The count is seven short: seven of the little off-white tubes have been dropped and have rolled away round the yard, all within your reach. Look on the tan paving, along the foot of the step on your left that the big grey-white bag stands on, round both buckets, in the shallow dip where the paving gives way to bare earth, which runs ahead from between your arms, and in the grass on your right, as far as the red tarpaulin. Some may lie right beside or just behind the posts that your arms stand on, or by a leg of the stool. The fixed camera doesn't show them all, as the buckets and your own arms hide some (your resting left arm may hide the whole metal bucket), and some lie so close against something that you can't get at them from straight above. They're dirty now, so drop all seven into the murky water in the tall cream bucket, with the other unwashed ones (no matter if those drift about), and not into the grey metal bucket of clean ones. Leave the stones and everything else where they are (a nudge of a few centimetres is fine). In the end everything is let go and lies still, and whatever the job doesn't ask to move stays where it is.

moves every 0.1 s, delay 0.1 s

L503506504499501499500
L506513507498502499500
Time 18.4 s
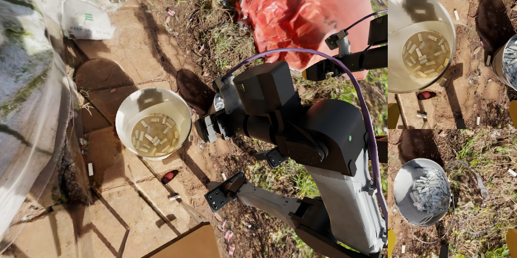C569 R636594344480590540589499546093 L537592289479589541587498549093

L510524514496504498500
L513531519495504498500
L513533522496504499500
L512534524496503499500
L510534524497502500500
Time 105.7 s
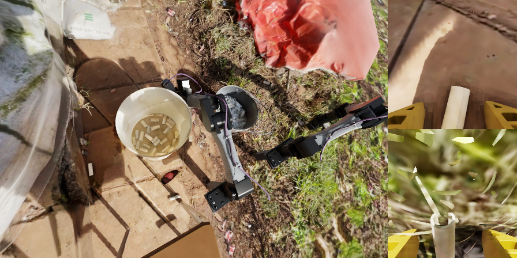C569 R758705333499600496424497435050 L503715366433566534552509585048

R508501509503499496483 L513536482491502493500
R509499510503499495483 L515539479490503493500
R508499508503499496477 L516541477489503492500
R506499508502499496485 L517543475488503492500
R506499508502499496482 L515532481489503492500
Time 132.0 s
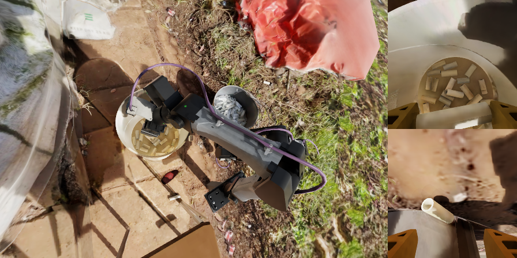C569 R598722300493583555400498491053 L489639296451587509518500598058

R509500501500500496500 L520510493495499497490
R509500500500500496500 L517508493496498497490
R508500500500500497500 L514507492497498497490
R508500500500500496500 L514507492497498497490
R508500500500500497500 L514509491496498497490
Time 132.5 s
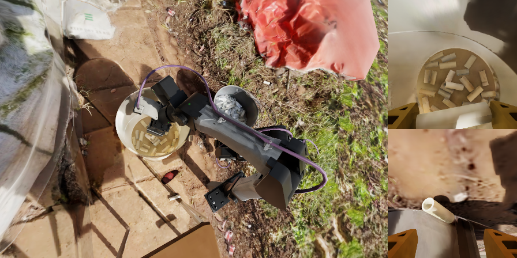C569 R598722300494583555400498491053 L494642298453588507521503598058

R508500500500500497500 L514510492496499497490
R508500500500500497500 L513509493496499498490
R508500500500500497500 L511508491497498498490
R508500500500500497500 L509506491497497498490
R508500500500500497500 L508505490498497498490
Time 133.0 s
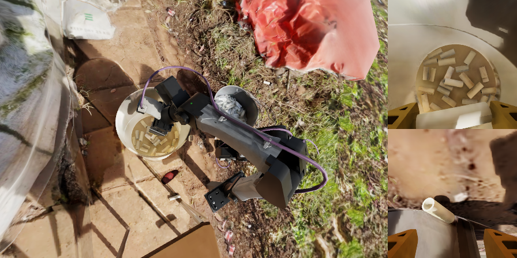C569 R598722300494583555400498491053 L496644299453588506522505597058

R507500500500500497500 L508504490498497498490
R506500500 L508504490498498497490
R503500500 L508504490497498497490
L508504490498498497490
L508504490498498497490
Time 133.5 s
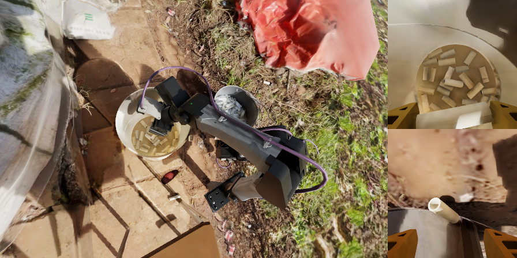C569 R600722300496583555400501491053 L496644299453588506522505598058

L508504490497498497490
L508504490497498497490
L508504490498498497490
L508504490498498497490
L508504490497498497490
L508504490497498497490
L508504490498498497490
R500501503 L508504490498498497524
R500502506502499501500 L508504490497498497524
R500505510503499501505 L508504490497498497521
R499507513503498503505 L508504490498498497500
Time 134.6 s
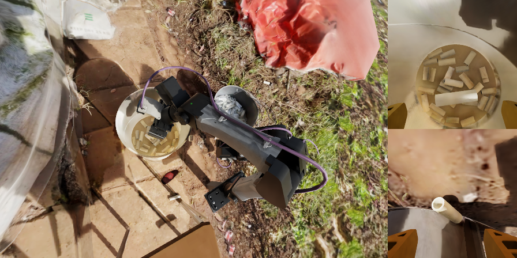C569 R601722301497583555400502491054 L496644299453588506522505598080

R494509513503498504500 L509497487496499497500
R490510513503498505500 L509491483495501496500
R487511512502498506500 L510479476492505494500
R484512511502498506500 L512467470490508493500
R482511510502498507500 L513457465490510492500
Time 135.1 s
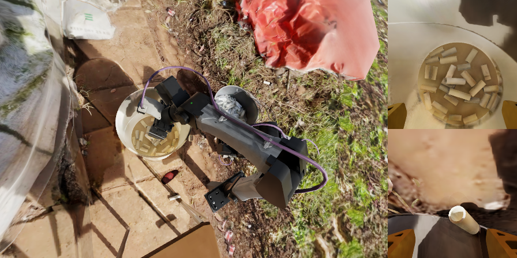C569 R605726305500582557401506491058 L496643298454589505524507597080

R480510509502498507500 L517454459490511490500
R480509508501498507500 L522457455491511488500
R481508508501499507500 L525461452492511487500
R485508507501499506500 L529469448494510485500
R489510506501500505500 L531473447495509483500
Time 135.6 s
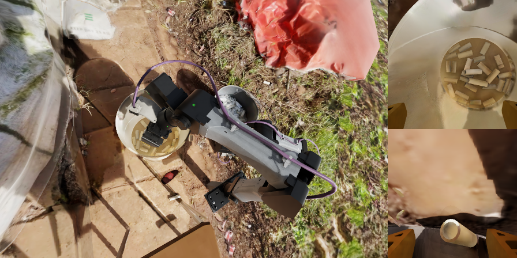C569 R603730308497582557401504489058 L495629287459591502534513593080

R493510505502500504500 L532479447497508482500
R495511504502501503500 L533483448499507482500
R493509505502501504500 L536489448501505482500
R491508505503501504500 L538491450502504482500
R491508505503501505480 L539497452503503483496
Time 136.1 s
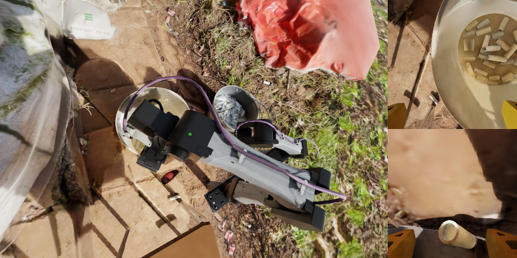C569 R603730308497583556401504488058 L497624268472596501538510592080

R490507505503501505480 L540503454503502482500
R490507505503501505470 L542511456503501481494
R486504506503501506480 L541515459503501481500
R488504505503501506479 L541520463502500482494
R490504505503501505486 L539522468502498482500
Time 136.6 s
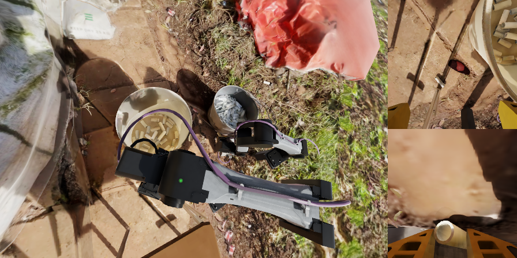C569 R603730308497583556401504487023 L501628250485599502536504593073

R487494502503502506478 L537526473501497483494
R490487500503503506479 L534529477501496484500
R491475493503504506480 L531534479501494484494
R497463490503506504486 L526538481500493485500
R494456485501507503487 L522540482500492487495
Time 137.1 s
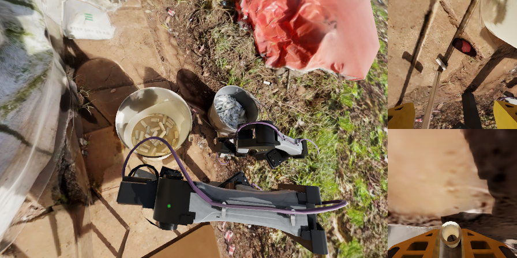C569 R599728306491583556401499486014 L508640239500600499530500595064

R490456482499507503487 L521541483499492488500
R482460483497509505490 L521540483498491489493
R475461484496510507490 L520541483497491489494
R471462483495510508490 L520541483497490489500
R468462483494510509490 L521541483496489490494
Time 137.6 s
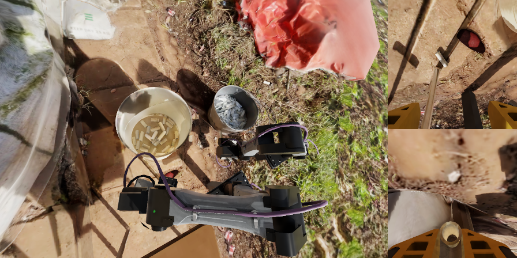C569 R595712301494583556400497494014 L510657233510599498522500597056

R464461482493510510490 L521540483496488491494
R464461482493510511490 L522539483496488492500
R465460483493509510490 L521539484496488492500
R466459483494509510490 L522540484496489492500
R466458484494508510490 L523540485496489493500
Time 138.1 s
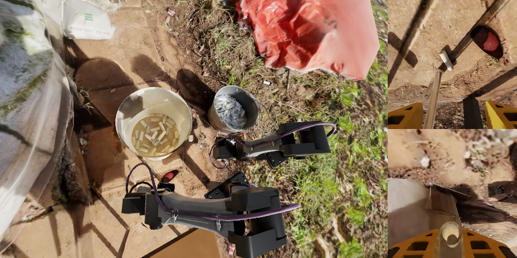C569 R585699298492584554401488505014 L512674228516599494512504599050

R466455485494508511490 L524539486496489494500
R466454487494508511490 L524539486496489494500
R467452488494508512490 L522535488497491495500
R467450488495508512490 L523532490498492495500
R469448489495508512490 L522524493499493495500
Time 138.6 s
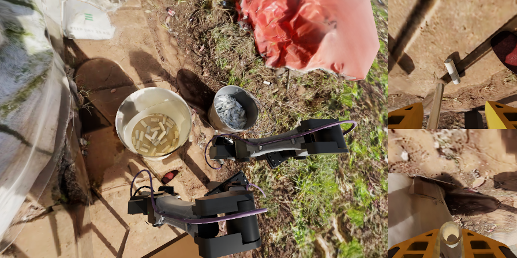C569 R575686296490584553403480514014 L515690223518598492504508600050

R470446490495507513490 L522518495499494495500
R471446491495507513490 L522514496499495494500
R473444492495507513490 L524512497500495494500
R472443493496507514490 L526512497500496493500
R473443494496507514490 L527512497500496492500
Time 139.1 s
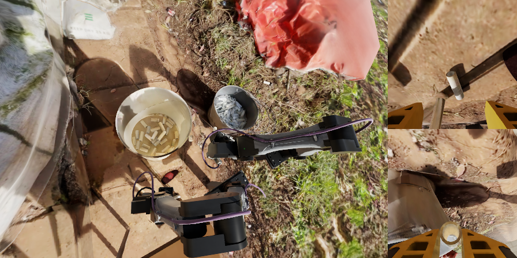C569 R567670295487584553407472522014 L516698221516598491502509600050

R474441495496507514490 L527513498500496492500
R475440496496507515490 L527513498501496492500
R476439496496507516490 L527512498501496492500
R476438496496506516490 L527510498501496492500
R475437497496506517490 L526508499501497492500
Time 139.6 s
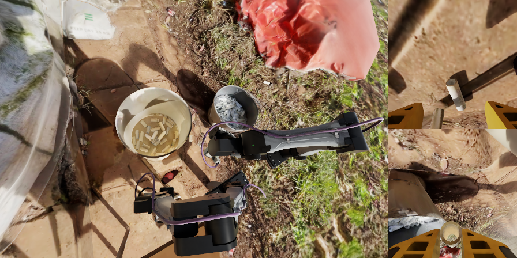C569 R560654295483583553411464529014 L517704221516598490501510600050

R473437499496506518490 L526504499501497492500
R473437500496506519490 L526501500501497492500
R473437501496506519490 L526499500501497491500
R470437501495505520490 L527498500501498491500
R468438501493504521490 L527498500501497491500
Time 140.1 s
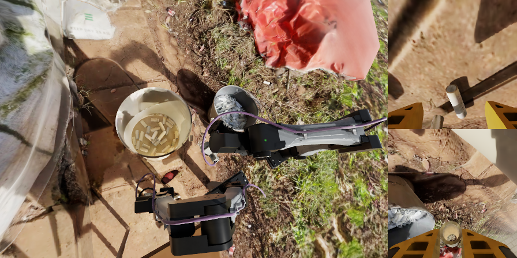C569 R552638295475581552418454533014 L517706220515598490500510600050

R467441501493504521490 L527498500501497491500
R463448499491503521490 L527498500501497490500
R459455497489502520490 L527498500501498490500
R453466495487501519490 L527498500501498490500
R449476495485500518490 L527497500501497490500
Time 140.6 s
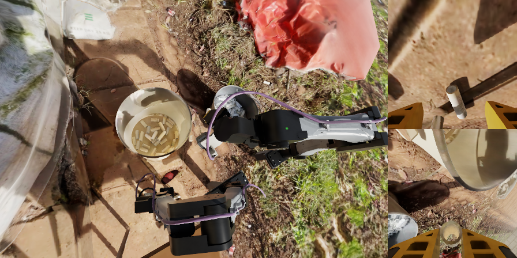C569 R540620297462578550429441539014 L517706220515598490500510599050

R447483494483499518490 L527497500501497490500
R445485493481499519490 L527497500501497491500
R444488492479498520490 L527497501501497490500
R442490491478498521490 L527497501501497490500
R442495490476497521490 L526497500501497491500
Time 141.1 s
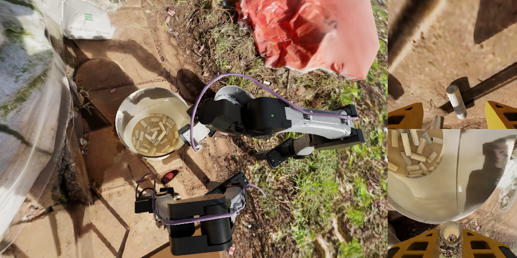C569 R524619298453580537437440549014 L517706220515598490500510599050

R439497490475497522490 L527497500501497490500
R440500489474496522490 L527497501501497490500
R441501489474495522490 L526497501501497491500
R444503488475495521490 L527497501501497490500
R446504487475494521490 L527497500501497490500
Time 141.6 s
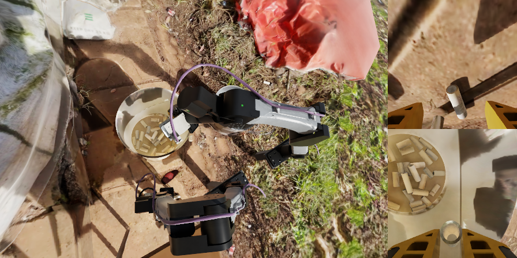C569 R510629299445582517442448563014 L517706220515598490500510599050

R453500487478494520490 L527497500501497491500
R459496487481494518490 L526497501501497491500
R464488488485495518490 L527497501502497490500
R466484489487496517490 L527497501501497490500
R469485490488496516490 L526497501501497490500
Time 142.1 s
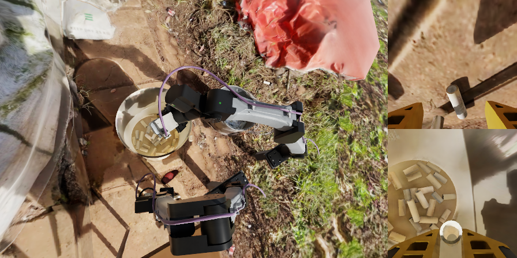C569 R502640297441581500443459571014 L517706220515598490500510599050

R471489492488496515490 L526497501501497490500
R473491494488496515490 L526497500501497491500
R474489494490496514490 L526497500502497491500
R476489494491496514490 L527497501502497490500
R478491492491496512490 L527497501501497490500
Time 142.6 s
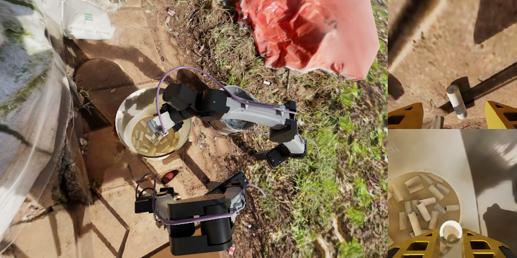C569 R498644297438578492443463574014 L517706220515598490500510599050

R478491492491496512490 L526497501501498490500
R479492493492496512490 L526497501502498491500
R479491494492496512490 L526497501502498490500
R480487495493497512490 L526497501502498490500
R481486495494497511490 L527497501501497490500
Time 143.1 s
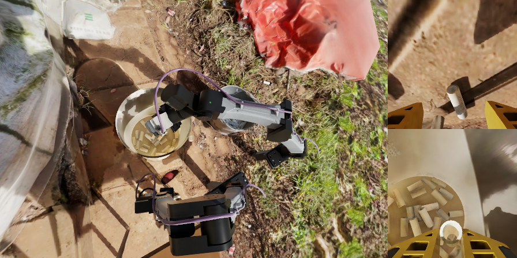C569 R497647296437577487443466574014 L517706220515598490500510599050

R482485494495498511490 L526497501501497491500
R482484494495498511490 L526497501501498491500
R482482494495498511490 L526497501502498490500
R483482494496497511490 L526497501502498490500
R483482494496497511490 L526497501501498490500
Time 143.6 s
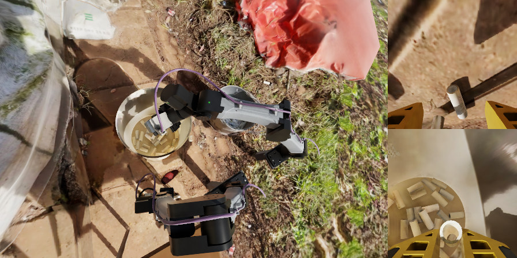C569 R496648296437576486443466575014 L517706220515598490500510599050

R483482494496497510490 L526497501501497490500
R483482494496497511490 L526497501502497491500
R483482494496497511490 L526497501502498490500
R484481494496497511490 L527497501502498490500
R484481494496497511490 L526497501502498490500
R484481495496498511490 L526497501501497491500
R500500500500500500490 L500500500500500500500
hold
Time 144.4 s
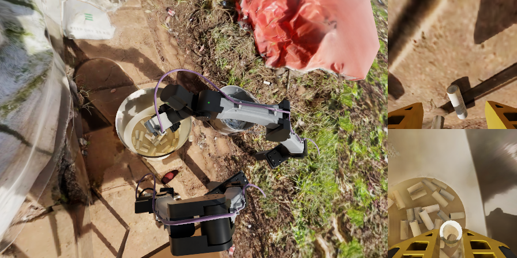C569 R496649296437576486443467575014 L517706220515598490500510599050

R499498500 L503500500
R495494499499500503490 L510499500501499496500
R493492499499499505490 L515498500501499494500
R491491499499499505490 L516498501501499493500
R491490499499499506490 L516498501501499493500
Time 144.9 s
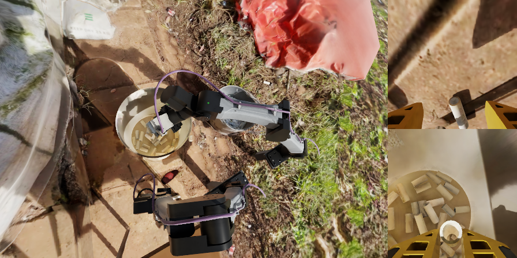C569 R499651296441580487442469575014 L513707220509599489499511599050

R489487499499499507490 L516498501501499493500
R489487499500499507490 L517498501501499493500
R488487499500499507490 L518499501501499493500
R488487499499499507490 L518499501501499493500
R488487499499499507490 L518499501501499493500
R488486499499499507490 L518499501501499492500
R488486499499499507490 L519498501501499492500
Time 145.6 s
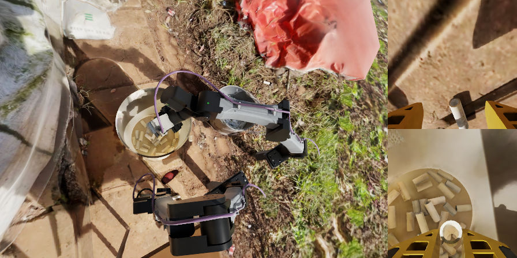C569 R499652296442580487442470575014 L512707220508599489499511599050

R488487499499499507490 L518498501501499492500
R488486499499499508490 L518498501501499493500
R487486499499499508490 L518498501501499493500
R487486499499499508535 L520501501501499492500
R487485499499499508535 L522504501501499491500
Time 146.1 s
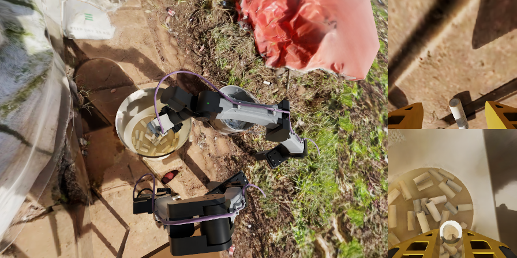C569 R500652296442581487441470575018 L513707220509599489499511599050

R489478502498503508525 L524508500501498490500
R491471505497507507500 L523510499501498490500
R497458510495515507500 L522513498501498490500
R502445515494521507500 L521514497501497491500
R501443513495518509500 L518510496501497493500
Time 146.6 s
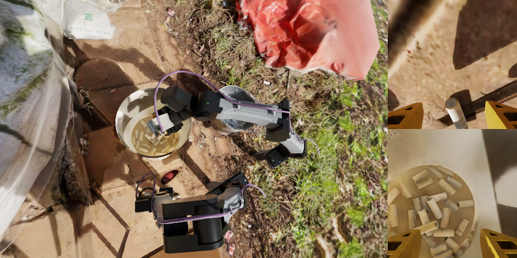C569 R501653298444582490446473580047 L517711220515598490500510599050

R502429516495520511500 L520508497501497492500
R505424517494522512500 L521508499501498492500
R504432514495519511500 L521507500501498492500
R509435516494520511500 L523506500502498491500
R500500500500500500500 L500500500500500500500
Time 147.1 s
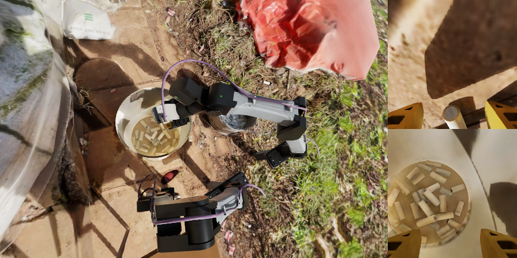C569 R506641303443582499466478591047 L520716219519598490499510599050

R500500500500500500500
R495500498
R492492498500499504500 L502500500
R489488498500499506500 L502500499
R488487498500499507500 L502500499
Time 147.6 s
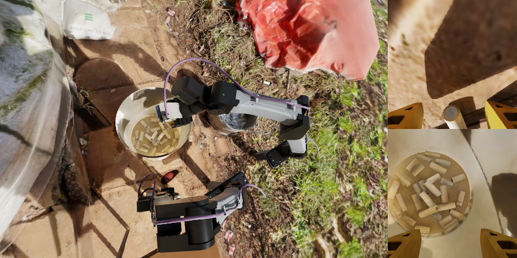C569 R510643304448585500468480592047 L520716219519598490499510599050

R488487498500499507500 L502500499
R487487498500499507500 L502500500
R490479500500502507500 L508499500501499497500
R493472502500505508500 L513498499501499494500
R499460505500510509500 L517498500501499492500
R504447507500514510500 L519498501501499491500
